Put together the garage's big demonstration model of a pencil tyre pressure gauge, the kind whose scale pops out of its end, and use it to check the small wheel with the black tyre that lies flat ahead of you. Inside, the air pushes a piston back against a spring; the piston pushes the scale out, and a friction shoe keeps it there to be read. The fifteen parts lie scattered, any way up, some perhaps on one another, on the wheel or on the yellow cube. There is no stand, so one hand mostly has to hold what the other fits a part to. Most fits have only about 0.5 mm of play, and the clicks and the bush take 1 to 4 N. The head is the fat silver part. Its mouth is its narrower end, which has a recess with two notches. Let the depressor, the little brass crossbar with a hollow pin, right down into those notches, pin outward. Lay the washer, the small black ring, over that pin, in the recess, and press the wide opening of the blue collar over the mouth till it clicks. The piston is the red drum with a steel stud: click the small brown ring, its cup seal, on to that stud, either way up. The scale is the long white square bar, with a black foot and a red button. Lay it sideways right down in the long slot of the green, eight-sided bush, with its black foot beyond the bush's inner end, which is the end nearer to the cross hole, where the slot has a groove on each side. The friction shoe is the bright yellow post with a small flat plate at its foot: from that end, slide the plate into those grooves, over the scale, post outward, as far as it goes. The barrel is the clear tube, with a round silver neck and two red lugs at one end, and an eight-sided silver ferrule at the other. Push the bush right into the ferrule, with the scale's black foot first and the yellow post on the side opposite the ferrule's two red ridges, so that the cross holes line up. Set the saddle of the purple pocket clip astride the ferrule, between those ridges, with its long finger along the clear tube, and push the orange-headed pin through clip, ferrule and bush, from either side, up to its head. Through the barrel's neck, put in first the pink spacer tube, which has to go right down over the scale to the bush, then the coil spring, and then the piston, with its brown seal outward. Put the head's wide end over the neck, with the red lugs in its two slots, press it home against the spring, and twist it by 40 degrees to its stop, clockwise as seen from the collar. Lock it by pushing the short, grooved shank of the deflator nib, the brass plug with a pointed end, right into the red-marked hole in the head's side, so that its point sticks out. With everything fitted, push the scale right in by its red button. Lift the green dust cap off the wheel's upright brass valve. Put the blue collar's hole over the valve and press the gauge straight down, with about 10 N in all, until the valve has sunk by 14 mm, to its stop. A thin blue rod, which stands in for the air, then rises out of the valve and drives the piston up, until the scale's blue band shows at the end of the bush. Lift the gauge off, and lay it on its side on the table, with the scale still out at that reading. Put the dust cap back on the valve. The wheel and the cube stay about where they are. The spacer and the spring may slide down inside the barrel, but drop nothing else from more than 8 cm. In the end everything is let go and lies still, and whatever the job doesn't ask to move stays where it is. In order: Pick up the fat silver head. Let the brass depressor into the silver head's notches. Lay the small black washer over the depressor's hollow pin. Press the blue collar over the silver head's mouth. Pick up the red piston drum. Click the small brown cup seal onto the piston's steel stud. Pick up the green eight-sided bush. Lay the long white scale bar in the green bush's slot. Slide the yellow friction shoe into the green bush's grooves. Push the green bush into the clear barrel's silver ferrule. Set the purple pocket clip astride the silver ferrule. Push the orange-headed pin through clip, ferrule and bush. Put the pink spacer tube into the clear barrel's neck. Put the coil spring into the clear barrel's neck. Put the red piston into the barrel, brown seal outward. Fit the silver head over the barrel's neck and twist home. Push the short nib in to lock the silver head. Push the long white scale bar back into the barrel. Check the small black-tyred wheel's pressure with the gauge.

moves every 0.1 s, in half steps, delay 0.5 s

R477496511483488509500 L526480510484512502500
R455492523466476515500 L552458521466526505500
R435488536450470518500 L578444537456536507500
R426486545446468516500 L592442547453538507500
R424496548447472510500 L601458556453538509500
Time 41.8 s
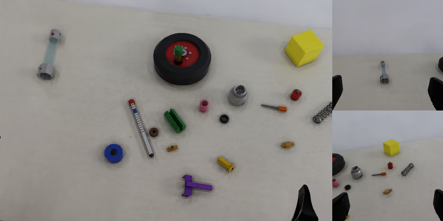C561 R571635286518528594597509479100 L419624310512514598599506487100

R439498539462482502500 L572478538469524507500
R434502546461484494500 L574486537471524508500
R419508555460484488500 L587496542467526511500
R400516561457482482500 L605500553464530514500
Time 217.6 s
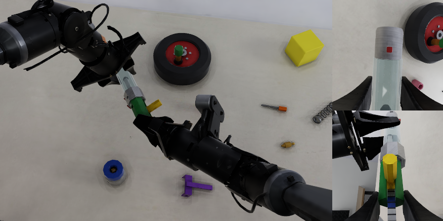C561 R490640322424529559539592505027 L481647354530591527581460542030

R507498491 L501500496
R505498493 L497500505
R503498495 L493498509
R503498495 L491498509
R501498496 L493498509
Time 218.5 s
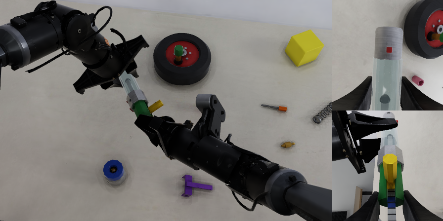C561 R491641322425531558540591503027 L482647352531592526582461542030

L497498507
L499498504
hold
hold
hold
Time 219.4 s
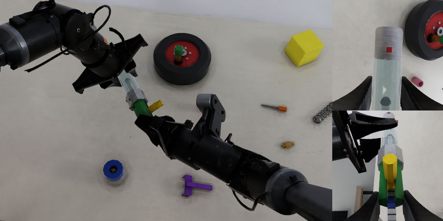C561 R491641322425531558540592503027 L482647353531592526581461543030

R494498511
R490498518
R489500522
R489498520504500499490
R489498520
R487498522504498499490
R487498520
R489496520506498501490
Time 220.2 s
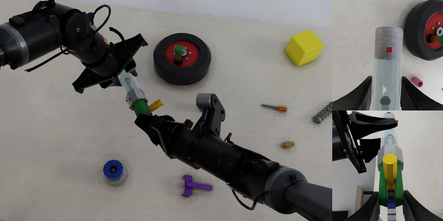C561 R491641323425531558539592503027 L482647353531591527581460542030

R489496522506498501490 L502502498
R489496522506498501490
R489494524508498501490 L503502495
R491494524508498501490 L501504494
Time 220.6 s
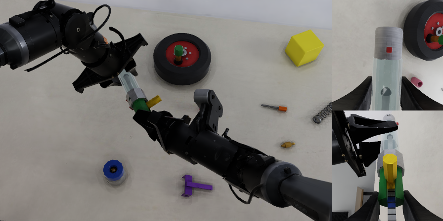C561 R490641326425530558539592503027 L482647353531591527581460542030

R491494524508500501490 L501504494
R493492519506500499490 L503504493
R494492517 L503504491
R494492515 L505504491
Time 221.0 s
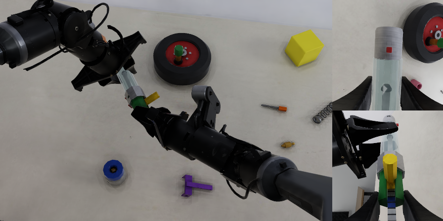C561 R489641328424529558539592504027 L481647354531591528581460542030

R494492515 L505504491
R494492515 L503504491
R496492515 L505504491
R496494513 L504504489
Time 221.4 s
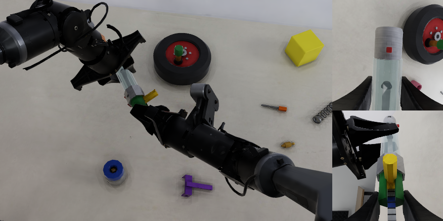C561 R488641328424528558539592506027 L481647355531591528581460542030

R496492513 L505504491
R499494506502500500490 L504504489
R504494497500500500490 L504504489
R504494499500500500514 L504504489
R504494499498500500508 L505504491
R502494500500500500506 L503504493
R500494498 L495500507
R512490486 L488500514
